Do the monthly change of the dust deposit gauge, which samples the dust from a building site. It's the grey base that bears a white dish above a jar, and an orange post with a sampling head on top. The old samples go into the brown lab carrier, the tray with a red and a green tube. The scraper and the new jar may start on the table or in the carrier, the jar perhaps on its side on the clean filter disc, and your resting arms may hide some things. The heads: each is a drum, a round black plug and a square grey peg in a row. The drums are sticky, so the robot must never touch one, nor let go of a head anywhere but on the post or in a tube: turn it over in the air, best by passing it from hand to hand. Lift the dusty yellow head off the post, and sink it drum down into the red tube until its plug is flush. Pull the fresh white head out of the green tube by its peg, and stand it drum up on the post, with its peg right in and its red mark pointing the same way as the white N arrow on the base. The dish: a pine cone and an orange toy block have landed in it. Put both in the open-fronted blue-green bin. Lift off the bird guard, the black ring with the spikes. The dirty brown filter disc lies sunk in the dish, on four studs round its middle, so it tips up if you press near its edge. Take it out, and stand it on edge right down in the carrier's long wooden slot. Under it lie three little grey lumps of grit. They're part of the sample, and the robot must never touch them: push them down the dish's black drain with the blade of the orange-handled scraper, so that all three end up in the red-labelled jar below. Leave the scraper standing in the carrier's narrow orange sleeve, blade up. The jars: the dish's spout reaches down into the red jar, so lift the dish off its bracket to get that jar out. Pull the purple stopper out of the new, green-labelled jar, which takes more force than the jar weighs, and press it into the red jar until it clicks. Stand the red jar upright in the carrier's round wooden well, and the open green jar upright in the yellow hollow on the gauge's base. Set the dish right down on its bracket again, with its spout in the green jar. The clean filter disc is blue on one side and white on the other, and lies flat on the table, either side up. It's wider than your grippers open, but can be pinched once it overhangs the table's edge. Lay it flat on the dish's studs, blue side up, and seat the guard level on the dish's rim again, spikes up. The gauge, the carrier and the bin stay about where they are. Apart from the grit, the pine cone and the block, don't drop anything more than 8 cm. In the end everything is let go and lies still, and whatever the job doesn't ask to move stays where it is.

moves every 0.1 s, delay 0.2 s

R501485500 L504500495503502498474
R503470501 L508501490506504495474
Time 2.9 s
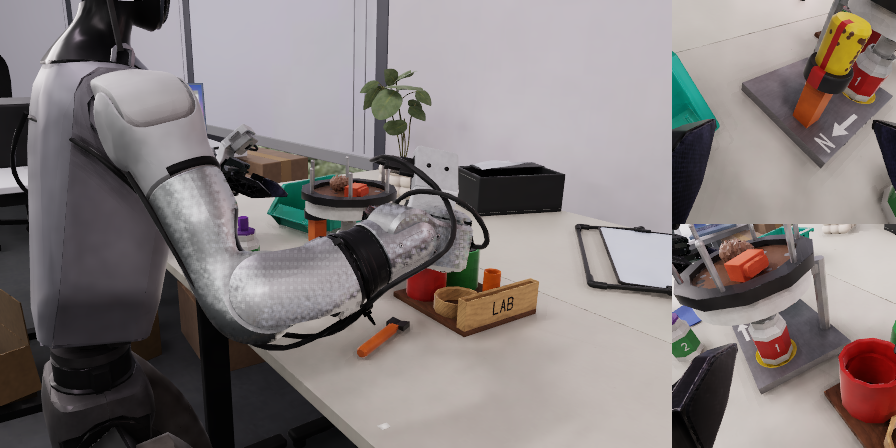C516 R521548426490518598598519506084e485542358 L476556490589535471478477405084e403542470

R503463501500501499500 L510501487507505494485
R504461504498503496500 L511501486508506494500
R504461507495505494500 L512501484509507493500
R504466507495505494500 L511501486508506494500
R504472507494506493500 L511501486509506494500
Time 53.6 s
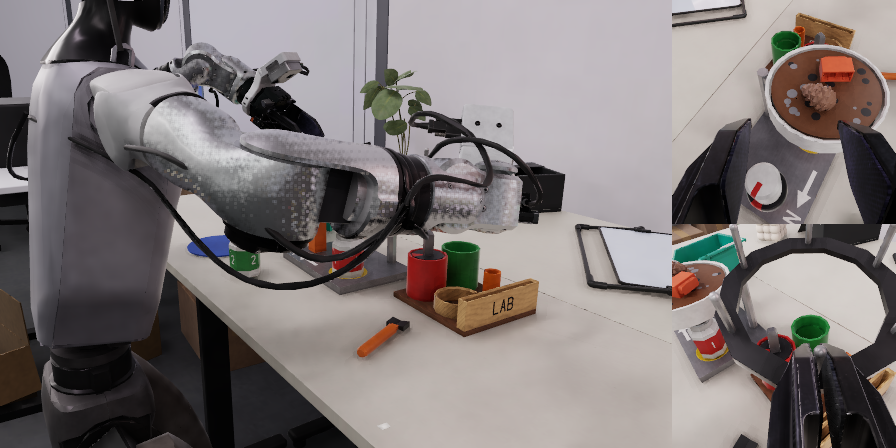C516 R540538406518525595598504481005e489517344 L493529466575555463453503412046e420519486

R507504474500505494495 L504517488500496508500
R504508471499505494496 L505522488500495508500
R504513465498507494495 L508524482500495509500
R504506475499505494496 L505519488501496507500
R500508476497505496496 L501512495500497505500
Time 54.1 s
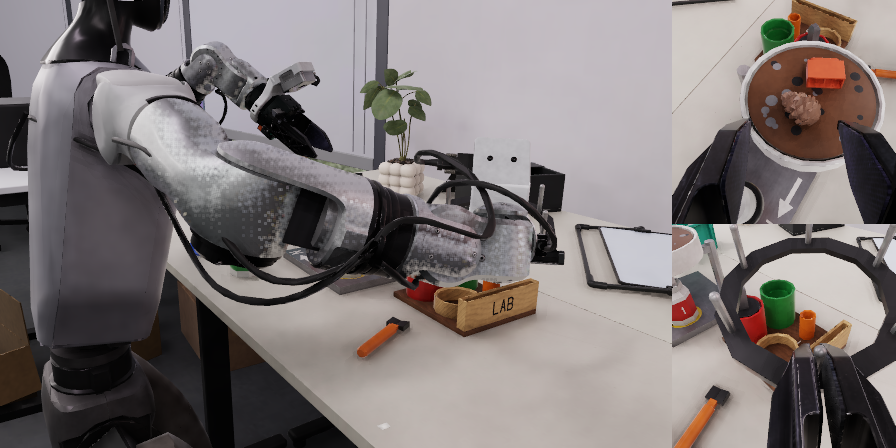C516 R542545392528526592596497471005e484518341 L496535459571562467458500409046e427521486

R495513474496505498496 L499506502501498503500e496494502
R493519469495507499496 L500503501e495492503
R497509478497505497496
R494511480496505499495
R490516478495505501496
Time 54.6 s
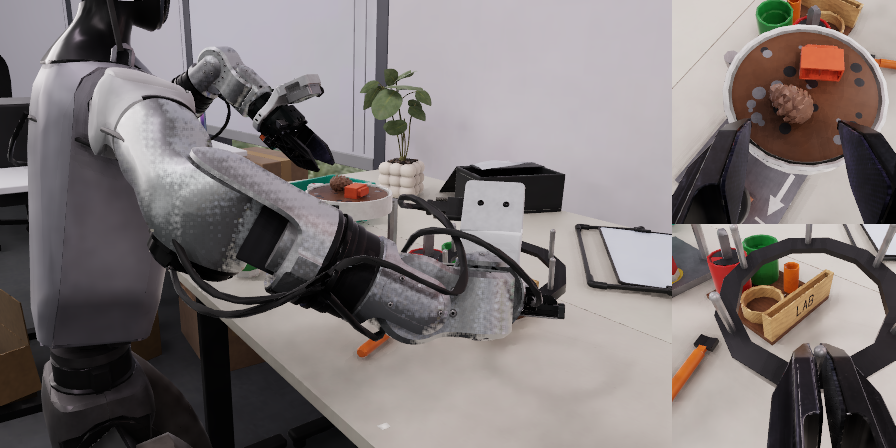C516 R539552382535532588594496465005e480518338 L496537458569565469458501409046e429522486

R486521476494506503496
R490513483495504501496
R491512486496503502496
R491511489496502503496
R491511489496503503496 Le496495502
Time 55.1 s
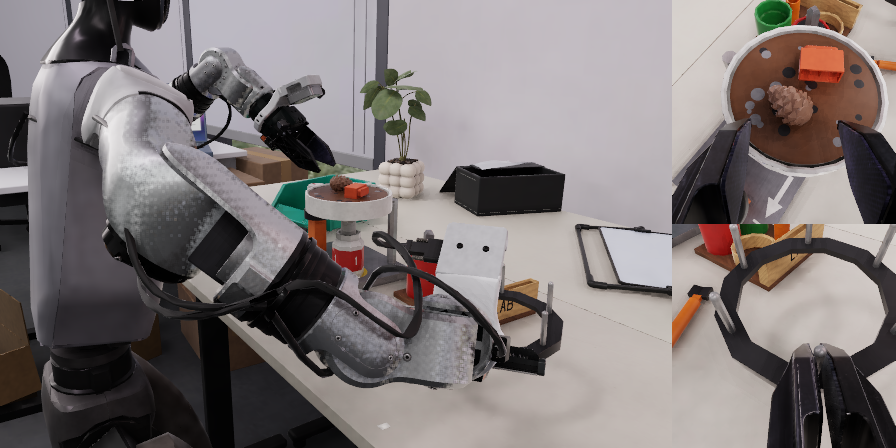C516 R534560373539541583591497458005e476518336 L496538458569565469459500409046e429522486

R491511490496503503496 Le496495502
R493508493497501502495
R494506494
R494506494498501502496
R494507493498502502496
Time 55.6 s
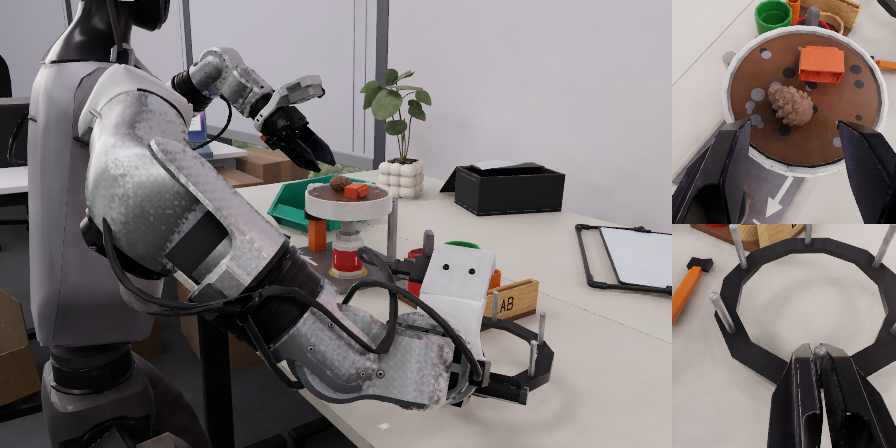C516 R530565370540545580590499456005e474517335 L496537458569565469459500409046e429520486

R495506494498501502496
R496505495498501502496
R495505495
R496504497
R499501498
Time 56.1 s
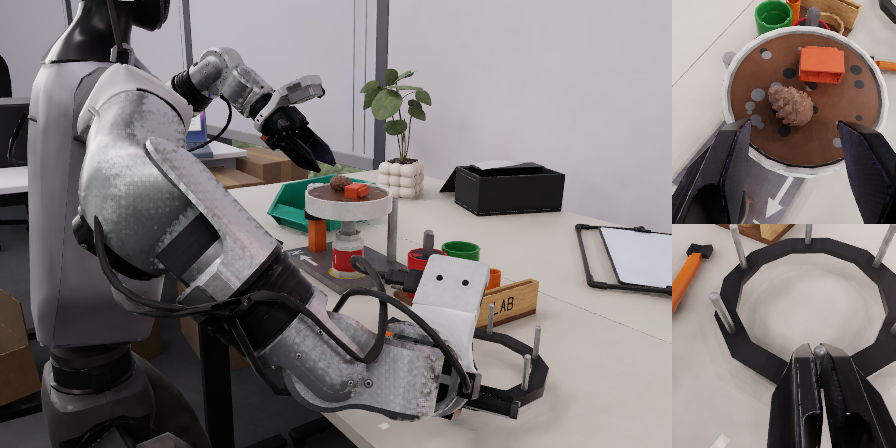C516 R528567367540548578589501454005e473517335 L496537458569565469459500409046e429520486

R499501498
hold
hold
hold
hold
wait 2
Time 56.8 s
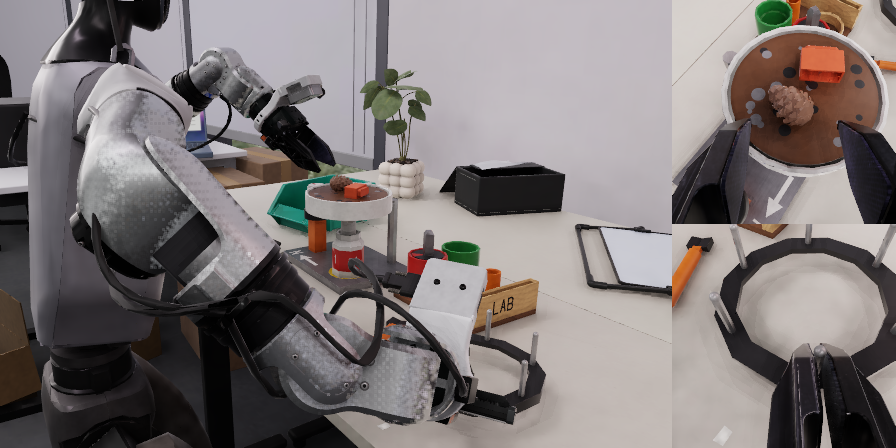C516 R528568367540549578589501454005e473517335 L496537459569565469459500409046e429520486

hold
hold
hold
R500505501 L507506497499495499500
R499510501 L514513495499490499500
R499514501 L518518491499487500500
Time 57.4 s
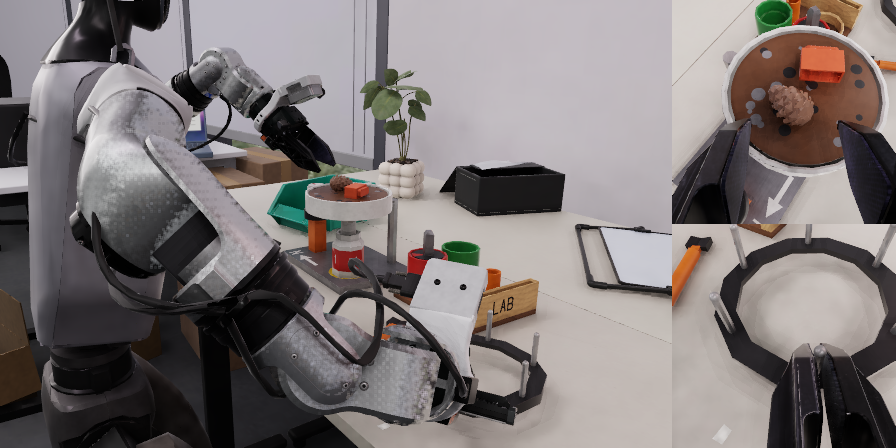C516 R528568367540549577589501453005e473518335 L497538459570565470461500408046e430522485

R497517500 L519520492500485501500
R497512500 L512513495500490501500
R497507500 L505506498500496500500
R498502501499499500518 L500501500500499500460
R498501501499499500518 L500500499500500499460
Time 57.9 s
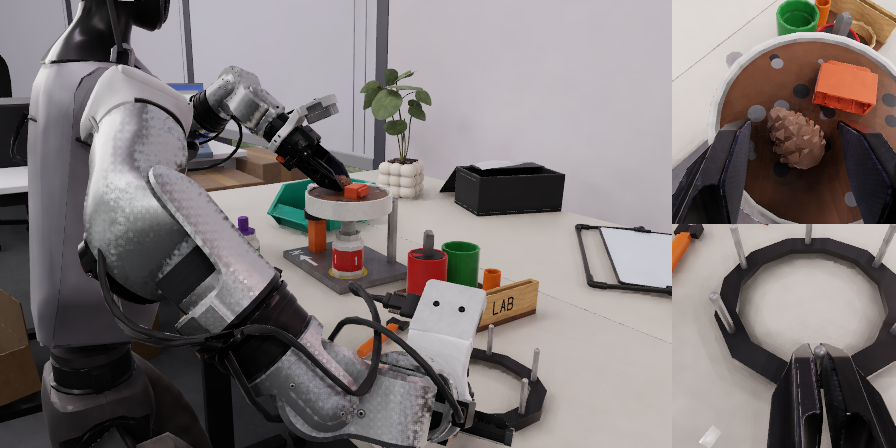C516 R528572367541549577588501453005e473521335 L503544456574565482476500403046e436528483

R498501502499499500514 L500500499500500500468
R498502501 L500500498500501500475
R499501501 L500500499500501500475
L500500499500501500475
hold
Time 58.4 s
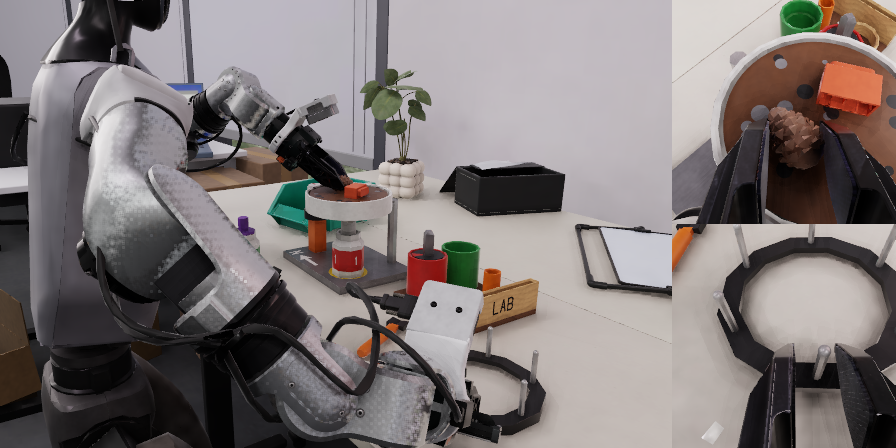C516 R528572367540549577589500454021e473521335 L503544456574564482477499403026e435528483

hold
hold
R498493495
R496488492
R497483491
R501486496503500498500
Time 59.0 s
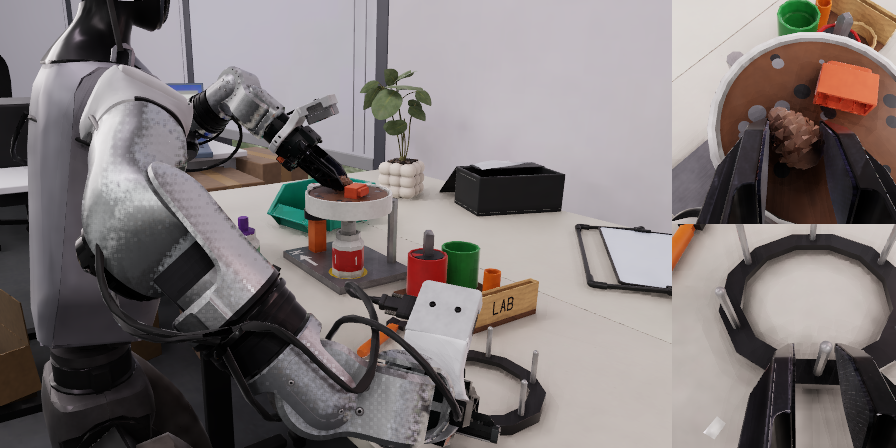C516 R526571365540552576589500454021e472520335 L503544456574564481476499403026e435528483

R502487497503500498500
R501488496
R500489495
R500489496
R500489497
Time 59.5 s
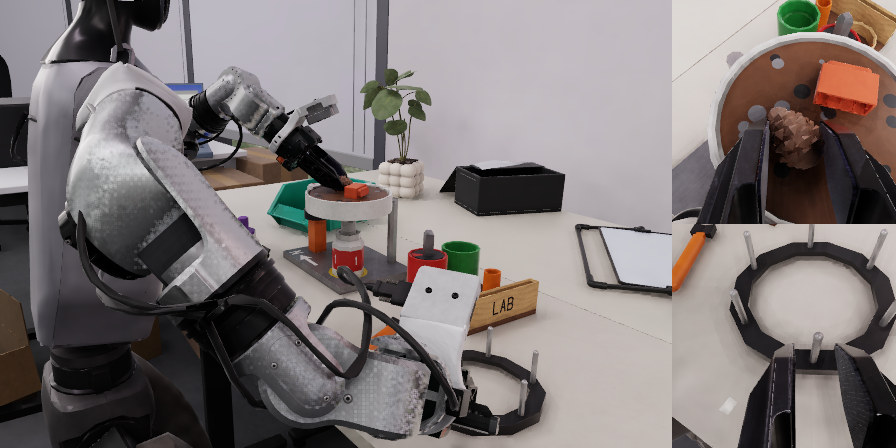C516 R526567363540550577589500454021e471516334 L503544456574564481476499403026e435528483

R500489496
R501490497
R502493499
R502495500 Le502504498
R502497500 Le502504498
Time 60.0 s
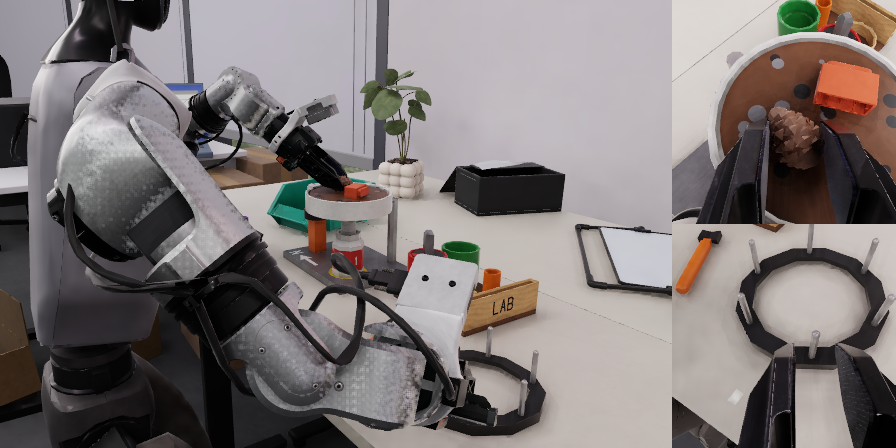C516 R525564362540549578589500454021e471514333 L503544456574564481476499403026e436528483

R501497499
R501498499
R502498499
R502498500
R501500499
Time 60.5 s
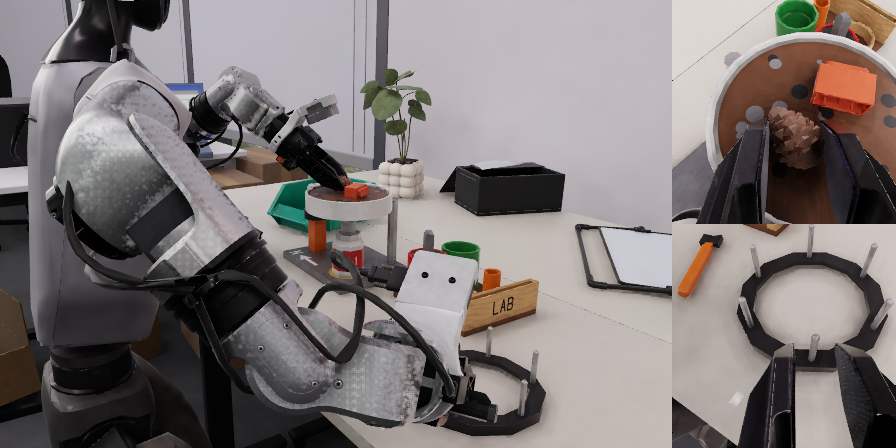C516 R525564362540549578589500454021e471514333 L503544455574564481475499403026e436528482

hold
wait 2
L500487500
L500473500
L502476506499498501490
L503490515498495502490
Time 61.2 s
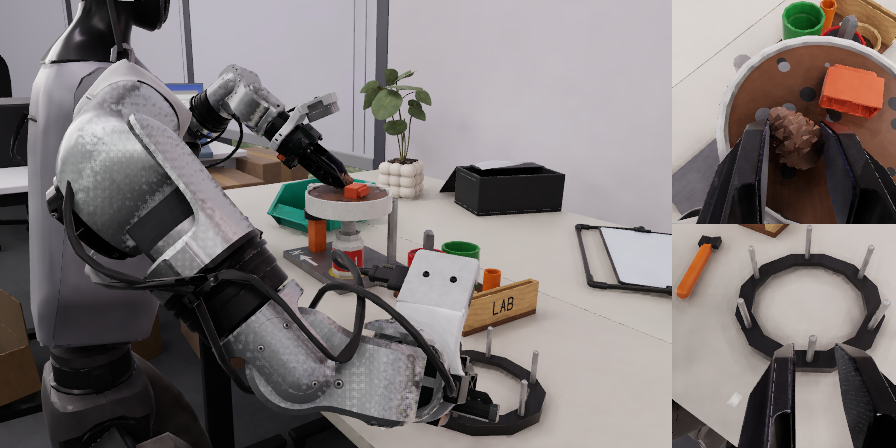C516 R525564361540548578589500454021e471514333 L504540457575564483477501403026e437527482

L505502527498489503490
L508504536498486503490
L508505538498486502490
L505506540498484502490
L502507541498483502490
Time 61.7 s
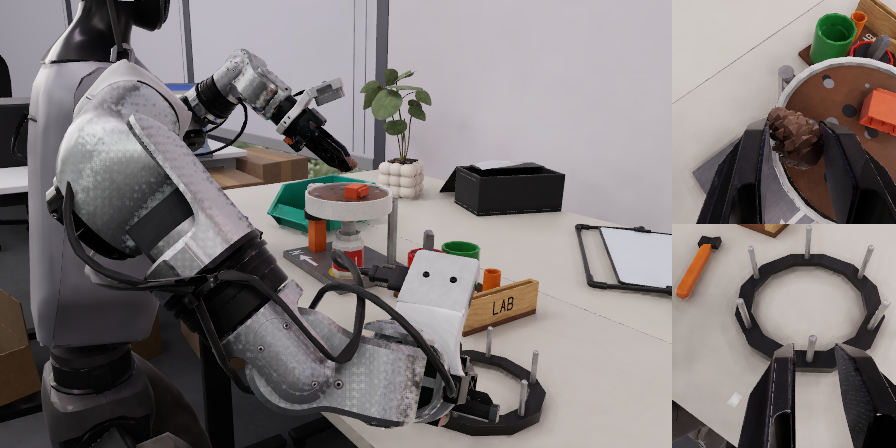C516 R525564361540548578589500454021e471514333 L506539467574567491491497400026e438524484

L500506533498486502490
L498507534498485502490
L495508537497483503490
L495506531498485502490
L493507532498485502490
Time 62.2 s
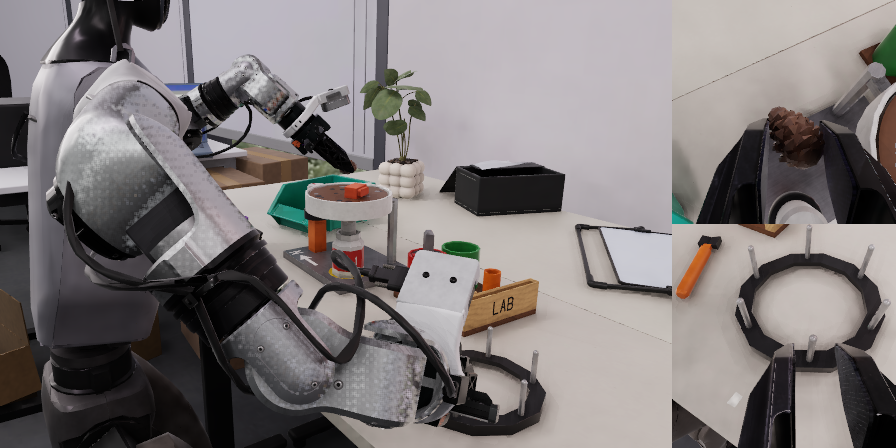C516 R525564361540548578589500454021e471514333 L506544482571571506514494401026e436524484

L490509533498484503490
L491507529498486502490
L489507530498486503490
L487508532498485503490
L487507530499486503490e499503499
